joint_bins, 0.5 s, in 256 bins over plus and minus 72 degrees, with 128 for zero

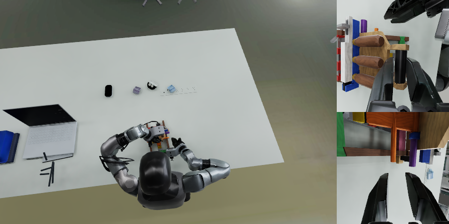R joints -29 -63 59 -54 -29 53 21, 239 -77 79, 65 43 -63, 66 10 75, 21. L joints -102 52 -64 -11 -81 74 -32, 229 9 156, -13 -49 -86, -97 -13 22, 15. Camera 24 -35 1083, 38 -3 -93, -7 -100 0

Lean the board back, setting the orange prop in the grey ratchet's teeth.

128 128 128 128 128 128 128 70 118 127 122 137 144 124 111 0
